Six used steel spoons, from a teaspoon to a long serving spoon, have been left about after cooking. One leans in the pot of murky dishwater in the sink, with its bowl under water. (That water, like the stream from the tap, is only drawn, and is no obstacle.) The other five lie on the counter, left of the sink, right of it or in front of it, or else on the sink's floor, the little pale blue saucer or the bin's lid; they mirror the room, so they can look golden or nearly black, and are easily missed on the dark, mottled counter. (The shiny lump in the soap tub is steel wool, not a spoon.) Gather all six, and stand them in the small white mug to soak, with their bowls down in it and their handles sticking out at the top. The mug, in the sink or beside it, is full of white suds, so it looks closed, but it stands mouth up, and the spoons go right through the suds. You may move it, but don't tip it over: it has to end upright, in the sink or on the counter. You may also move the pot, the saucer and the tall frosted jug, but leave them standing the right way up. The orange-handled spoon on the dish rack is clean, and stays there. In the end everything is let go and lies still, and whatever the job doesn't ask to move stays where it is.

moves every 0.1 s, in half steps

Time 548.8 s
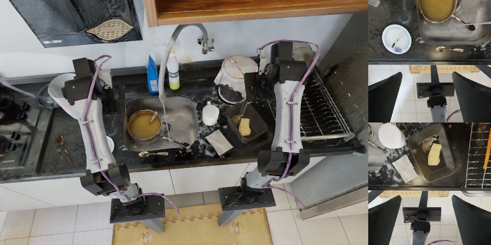C559 R572668379493588547600504507087 L431670362497587549600501503087

L492520500493506503460
L484540500485512505460
L469574503472522508464
L455598508462530512485
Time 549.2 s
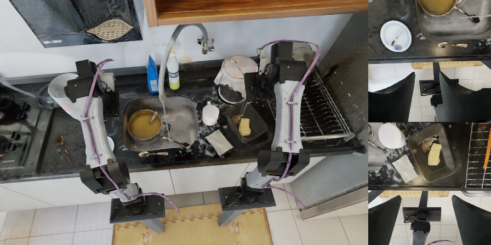C559 R572668379493588547600504507087 L429678362499592540600502497038

L442616514456538515492
L433620514453544516500
L427620514451548518500
L425620514451550518500
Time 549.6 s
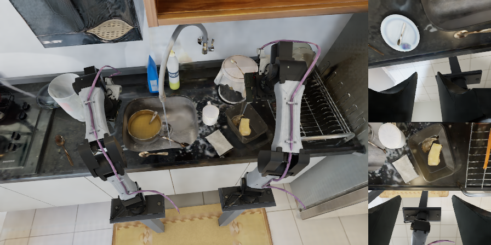C559 R572668379493588547600504507087 L420697365499599514597505477034

L421620513449552517500
L420622511449552515500
L416624508449550515500
L415624505452550514500
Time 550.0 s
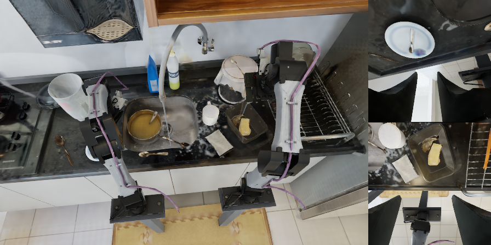C559 R572668379493588547600504507087 L408718368493599489589501454034

L424620501461540510500
L431614497470532506500
L457588492483520504500
L479568491489510502500
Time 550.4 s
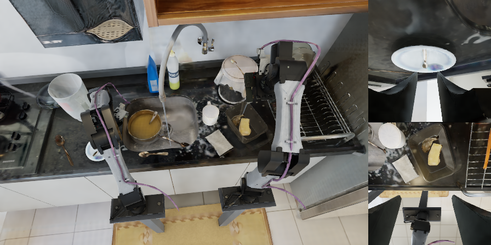C559 R572668379493588547600504507087 L400734369487597478582498443034

L494538492494506501500
L495522495
L497514495
L497512495
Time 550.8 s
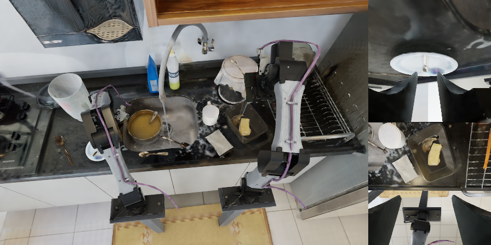C559 R572668379493588547600504507087 L399738369486596477581498442034

L497512495
L497512495
L499510496
L498506498
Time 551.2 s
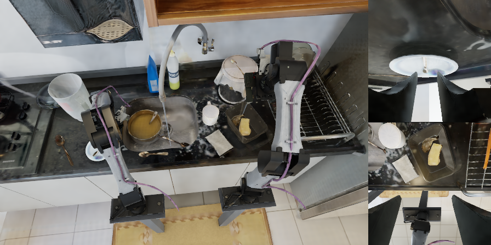C559 R572668379493588547600504507087 L399739368486596476580496441034

hold
hold
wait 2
L495510503502502500500
L493520505
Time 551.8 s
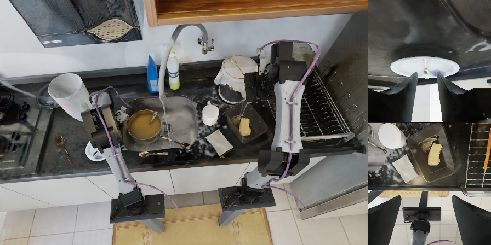C559 R572668379493588547600504507087 L398740369486596477580497440034

L494528501498504500500
L499532496
L501528496
L501524496
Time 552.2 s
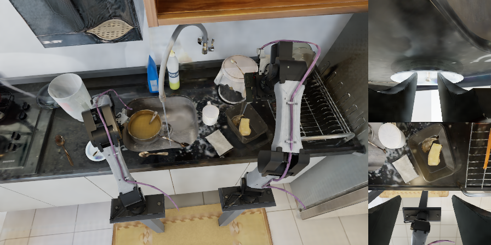C559 R572668379493588547600504507087 L398745369486596476579497439034

L500514498
L501506496
L503504497
L505504497
L505504497
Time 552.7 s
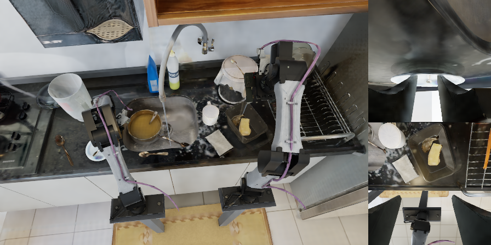C559 R572668379493588547600504507087 L397745369485596476579497439034

L504504499
L504504499500498498467
L504504499500500498466
L504502499500500498485
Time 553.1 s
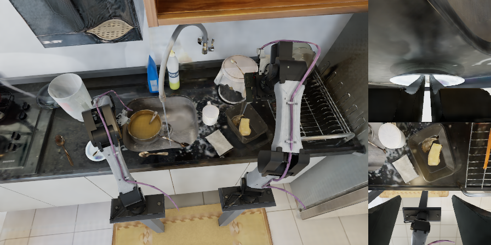C559 R572668379493588547600504507087 L397745369484596475579497439007

L504502501500500498494
L504502501500498498494
L502502500500500498494
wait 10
L498470502
L493438503500498498494
L510404500504500499494
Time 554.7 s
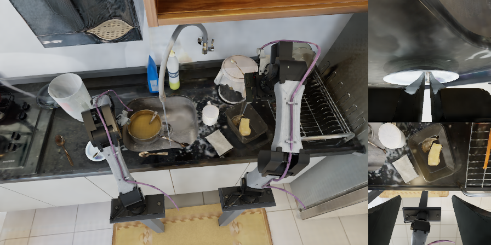C559 R572668379493588547600504507087 L399744366489595471579491440007

L519380506515504505494
L548384494523508507494
L571396485529512507494
L606426464529516500494
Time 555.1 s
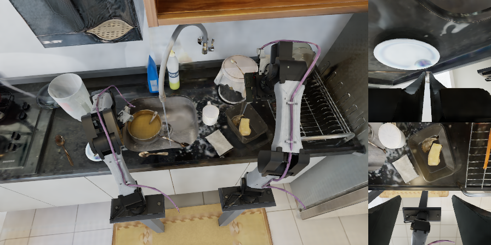C559 R572668379493588547600504507087 L406732363491597477577492437007

L623450454530516496494
L633462446532514493494
L635466446537514490494
L639468449540512486494
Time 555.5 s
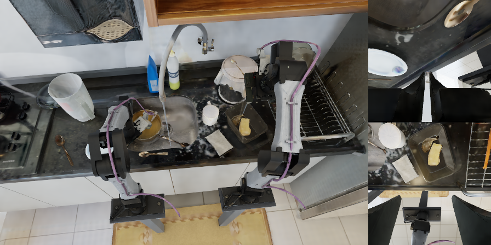C559 R572668379493588547600504507087 L431728353497600495567498426007

L644470450540512484494
L648464470541510481494
L651456485540506478494
L648448515538500476494
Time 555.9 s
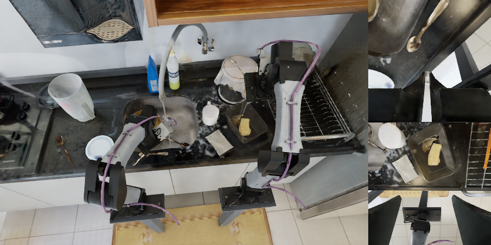C559 R572668379493588547600504507087 L457724349510598515556507418007

L647444531535494473494
L642438554533488473494
L640424579533486471494
L635420594531484470494
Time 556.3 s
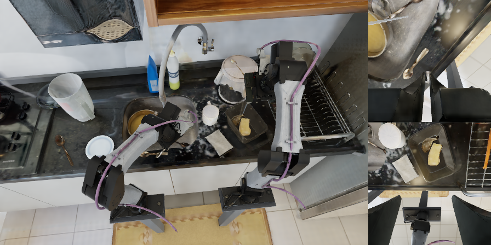C559 R572668379493588547600504507087 L479719356523593527556510418007

L626422596527484469494
L621420601527484469494
L616416606527484469494
L610414611526486467494
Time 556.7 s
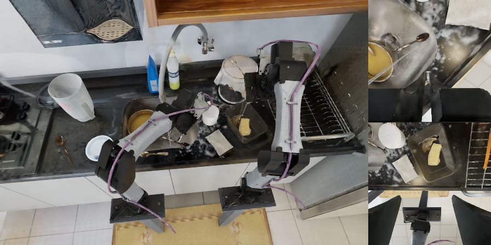C559 R572668379493588547600504507087 L502711374538583540562510422007

L606412614526486467494
L603412615526486467494
L603412615526488465494
L598420612524488464494
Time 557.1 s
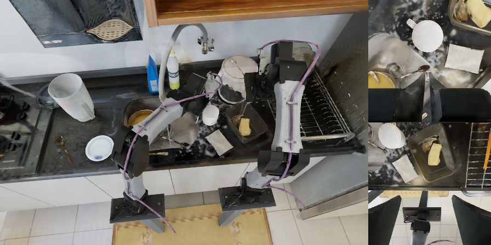C559 R572668379493588547600504507087 L519703394549570551567507426007

L592426609524488466494
L575452595519490471494
L561474583514490474494
L534494549510492484494
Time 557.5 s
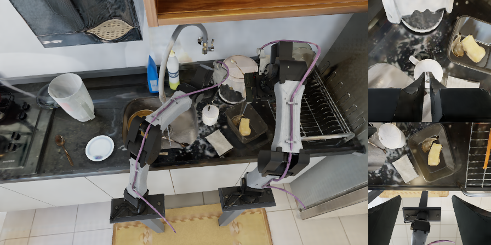C559 R572668379493588547600504507087 L533702409557559557569503427007

L516504522508492490494
L503490507507492495494
L496486501502492498494
L497474503505494497494
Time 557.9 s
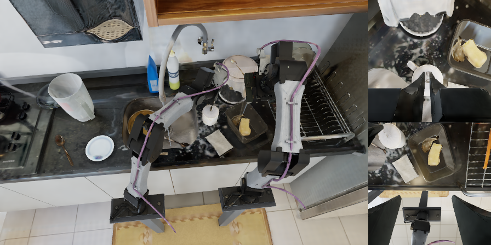C559 R572668379493588547600504507087 L534705411559557558569502427007

L497472503505494497494
L497472503504494499494
L497472503504492499494
L497472505506492499494
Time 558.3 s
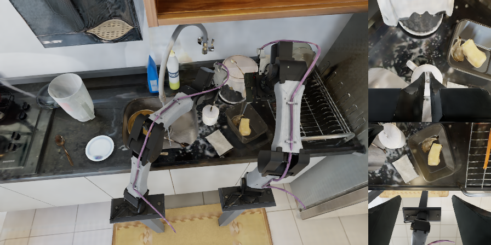C559 R572668379493588547600504507087 L534706411559557558569502428007

L496472507506494499494
L497472505507496497494
L499472504507498497494
L500472502505498497494
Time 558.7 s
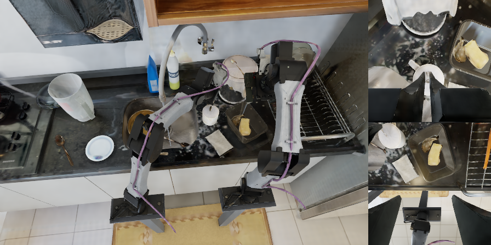C559 R572668379493588547600504507087 L533705411557557559571502430007

L502474502
L502478502
L502486500
L500496500
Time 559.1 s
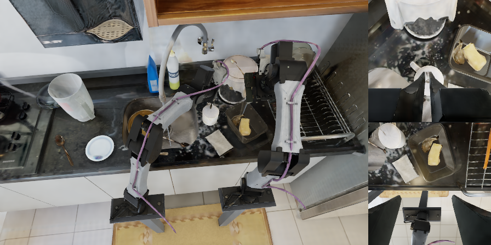C559 R572668379493588547600504507087 L533702412557555561571503430007

hold
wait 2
L503526497
L506548491498500502494
L505582497
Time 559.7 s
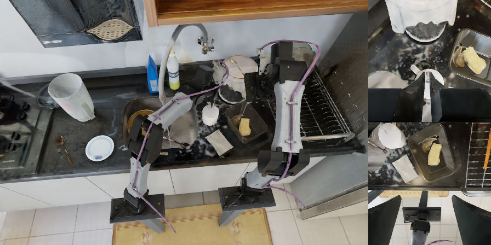C559 R572668379493588547600504507087 L534702413558552562572503430007

L505616495492502506494
L515624507492502506494
L523636517488502510494
L515644505485502511494
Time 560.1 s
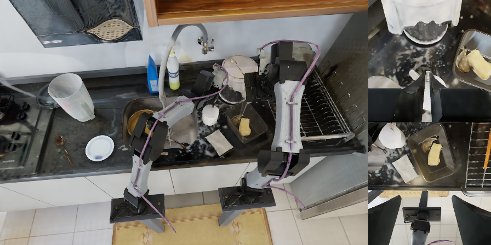C559 R572668379493588547600504507087 L536712416559551563572503430007

L509628496486502509494
L505586489490502508494
L501572486490502508494
L499572485490502508494
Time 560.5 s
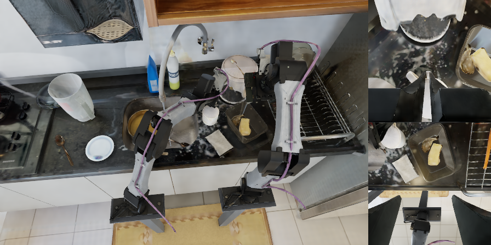C559 R572668379493588547600504507087 L537716417559551563572504430007

L499572485490502508494
L500574484488502508494
L500572484488502508494
L499564485490502508527
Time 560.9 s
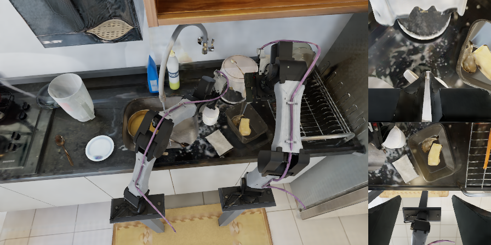C559 R572668379493588547600504507087 L537721416558554561571503430010

L498542489492500506527
L499514496498500502520
hold
hold
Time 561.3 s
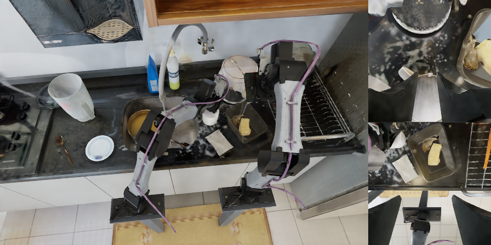C559 R572668379493588547600504507087 L537725415557556560571503430033

hold
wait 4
R518520502496506501500 L483494486
R536542502494514501500 L470488471498498502500
R560570505489522502500 L461454456500500502500
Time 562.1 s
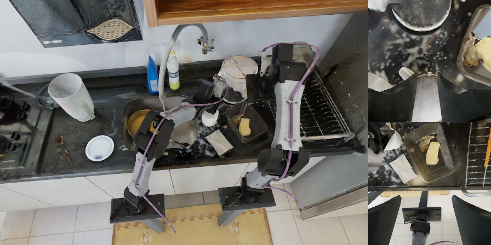C559 R574671379494589545600505505087 L536725413557555560571503430033

R573582504489528504500 L461416454502500498500
R566570500491524502500 L453388442508504502500
R551556501494520501500 L449362435511508505500
R528530502498510502500 L437384426511516517500
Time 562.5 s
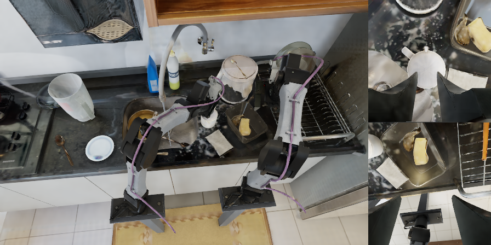C559 R585685380499592539599506490087 L526714400555562557570503429033

R516514500 L431418425506524528500
R508504502 L419476420499532543500
R505502503 L413512423493538552500
R503502503 L409528428490542555500
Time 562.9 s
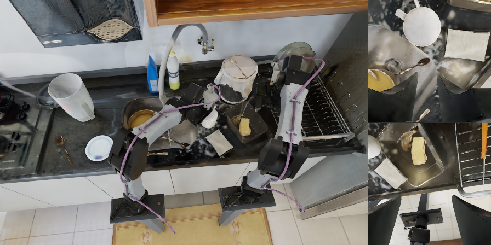C559 R586686379499592539599506488087 L512714384545579541556511418033

R503502503 L408528436490544555500
R503502503 L406524442490544555500
L406522446488546553500
L405522450486546552500
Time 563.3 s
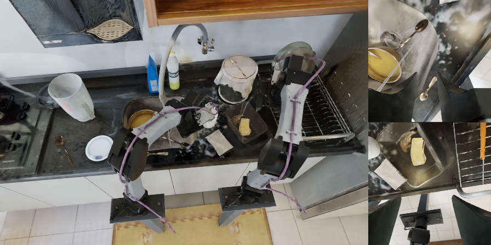C559 R587686379499592539599506487087 L496722370523595520533512406033

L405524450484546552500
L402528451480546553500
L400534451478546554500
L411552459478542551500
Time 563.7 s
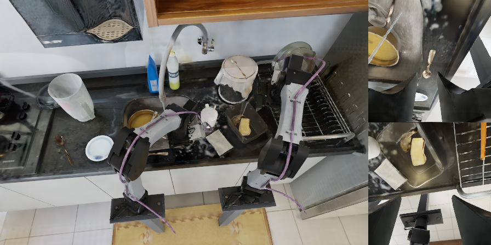C559 R587686380499592539599506488087 L480728360497600504510504401033

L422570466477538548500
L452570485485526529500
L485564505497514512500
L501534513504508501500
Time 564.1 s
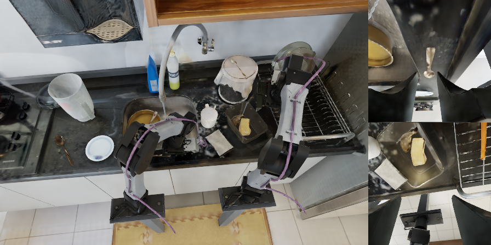C559 R586686380499592539599506488087 L472740357483598497500497400033

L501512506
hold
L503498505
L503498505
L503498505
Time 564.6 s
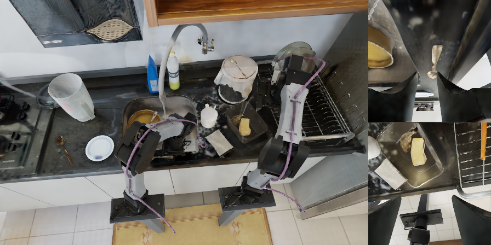C559 R586686380499592539599506488087 L472741357482598497499497400033

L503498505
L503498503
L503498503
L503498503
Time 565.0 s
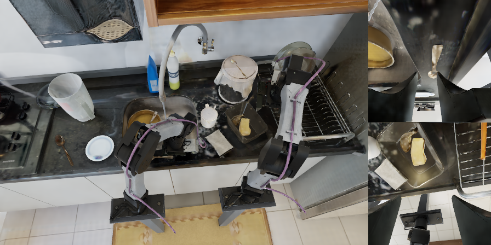C559 R586686380499592539599506488087 L472741357482598497498497400033

L503498503
L503498503
hold
L502498502
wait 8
L506500499
L509500498
L516500491
L522500486500500500500
L525502481
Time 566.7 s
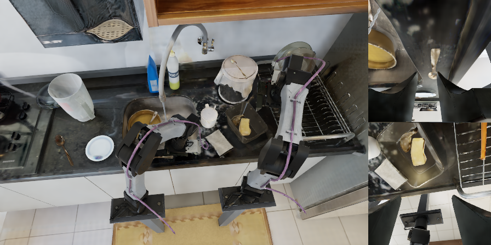C559 R586686380499592539599506488087 L475740357483598499495498400033

L525502479
L518506482498496502500
L514508485
L505518489
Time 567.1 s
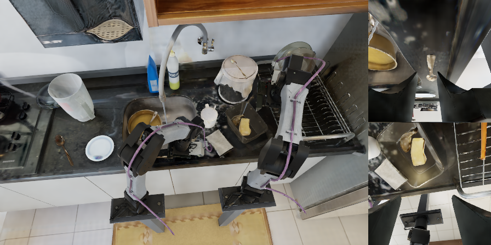C559 R586686380499592539599506488087 L479741355482598500494498400033

L502524490
L498532491
L495536487
L490536481495496503500
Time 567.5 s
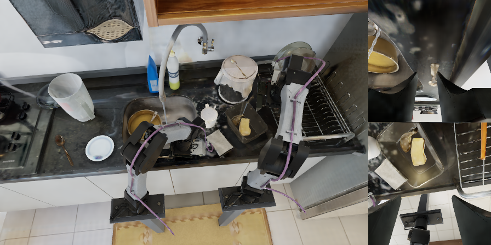C559 R586686380499592539599506488087 L480744357484599502494501400033

L485536476493496505500
L485528476493496505500
L487520477493496505500
L487518477493496505500
L487518477493496505500
L487518477493496505500
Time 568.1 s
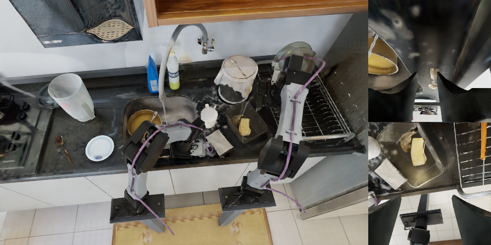C559 R586686380499592539599506488087 L480746357484599502494501400033

L487518477493496505500
L486518478491498504467
L486518478491498502467
L488518481491498502486
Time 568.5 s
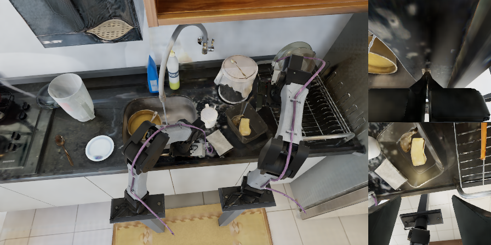C559 R586686380499592539599506488087 L480746356483598501495501400000

L490518481493498503500
L490516481493498503500
L490516481491498502500
L490516481492498500500
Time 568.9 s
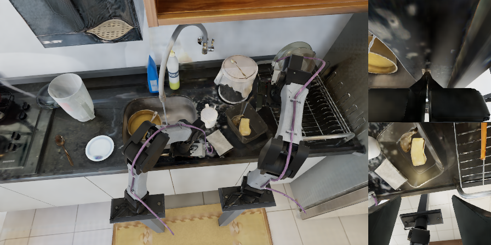C559 R586686380499592539599506488087 L480746356482598502495501400000

L490516481492498500500
L490516481492498500500
L490516481492498500500
L490516481492498500500
L490516481492498500500
L490516481492498500500
L492516480492498500500
L492506480492498500500
L490496481492498500500
L490486481492498500500
L493478484494498501500
L496470489496498499533
L502460498499498496533
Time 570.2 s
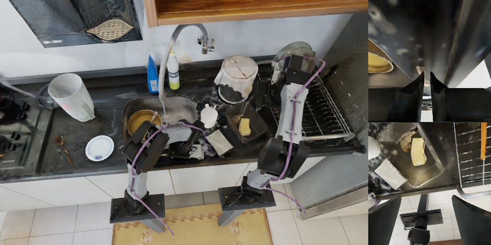C559 R586686380499592539599506488087 L478745353479598497495496400021

L507464506503498495523
L513468513506498491500
L511472513508498492500
L510474510506498491500
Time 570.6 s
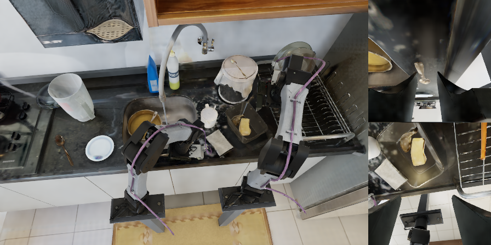C559 R586686380499592539599506488087 L478744353479598496495495400033

L510474510506498491500
L510474510506498491500
L510478508506498493500
L507488506
